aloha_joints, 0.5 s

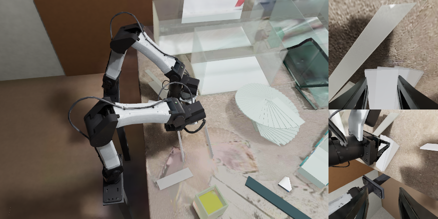R joints 14 89 67 -57 -43 20, 262 -45 155, -3 69 -72, -5 -72 -69, 44. L joints -25 109 70 -52 1 -8, 298 88 20, -3 0 -100, -30 -96 1, 42. Camera 159 -673 1082, 7 58 -81, 99 -12 0
[-0.433, 1.907, 1.230, -0.914, 0.016, -0.135, 0.43, 0.249, 1.546, 1.164, -1.002, -0.746, 0.357, 0.45]

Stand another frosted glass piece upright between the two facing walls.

[-0.368, 1.845, 1.333, -0.974, 0.301, -0.188, 0.35, 0.273, 1.575, 1.156, -0.919, -0.748, 0.384, 0.45]
